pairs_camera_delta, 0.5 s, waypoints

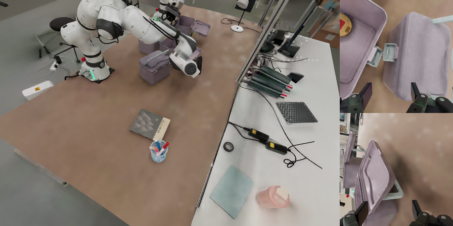R 124 -386 1193, 3 -39 92, 2 92 39, 75. L -40 -746 1349, -50 61 62, -86 -42 -28, 67. Camera 849, 8 -58 -81

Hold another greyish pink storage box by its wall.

R: position x=+15 y=-11 z=+0 rotation rx=+1.1 ry=+1.9 rz=-1.6 grip=-1 | L: position x=+53 y=+20 z=+15 rotation rx=-13.9 ry=+29.7 rz=+5.9 grip=-25
